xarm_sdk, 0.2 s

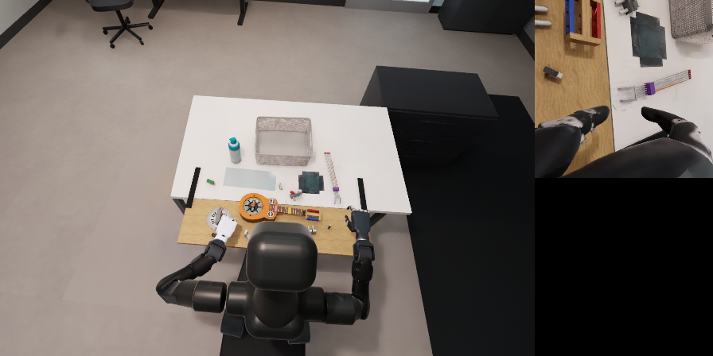R 426 -321 175, 61 33 -72, 77 -6 63, 28, tips -17 93 167, -16 146 178, -33 104 137, -39 104 115, -53 104 115. L 347 225 57, 17 -7 -98, 87 -46 19, 26, tips 42 108 148, 41 161 145, 50 116 106, 63 116 91, 86 113 82. Camera -88 29 1286, 52 3 -86, 8 -100 2
right.set_servo_cartesian([426.3, -321.4, 174.7, 138.5, -17.0, 100.1])
right.set_gripper_position(367)
right.move_thumb(-16.5, 93.4, 167.4)
right.move_index(-15.8, 145.9, 177.6)
right.move_middle(-33.4, 104.4, 136.7)
right.move_ring(-38.9, 104.2, 115.3)
right.move_little(-53.5, 103.9, 114.7)
left.set_servo_cartesian([347.4, 224.8, 57.3, 169.3, -0.8, 62.4])
left.set_gripper_position(364)
left.move_thumb(41.7, 107.6, 147.8)
left.move_index(41.3, 161.2, 145.4)
left.move_middle(49.9, 116.3, 106.3)
left.move_ring(62.6, 115.7, 91.1)
left.move_little(85.6, 113.3, 82.0)

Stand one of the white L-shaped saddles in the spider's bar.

right.set_servo_cartesian([426.2, -321.3, 174.6, 138.5, -17.0, 100.1])
right.set_gripper_position(419)
right.move_thumb(-16.5, 93.8, 167.3)
right.move_index(-15.8, 145.2, 177.5)
left.set_servo_cartesian([344.5, 223.1, 48.1, 169.5, -0.4, 63.2])
left.set_gripper_position(326)
left.move_thumb(41.7, 107.4, 147.9)
left.move_index(41.4, 161.5, 145.4)
